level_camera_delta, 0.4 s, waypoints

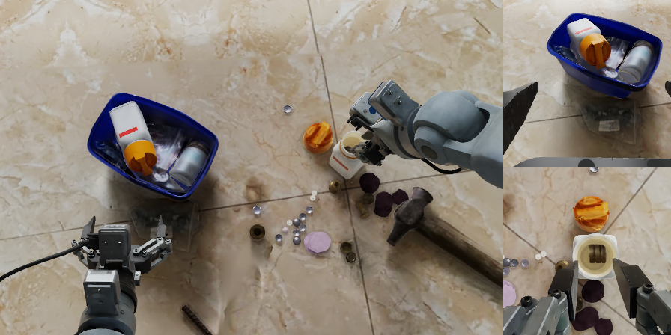R 185 1305 440, -28 93 23, 64 1 77, 32. L -193 1223 292, -1 59 81, 100 -1 1, 101. Camera 1436, 0 96 29, 100 0 0

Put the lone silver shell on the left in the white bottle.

R457479481500517500499
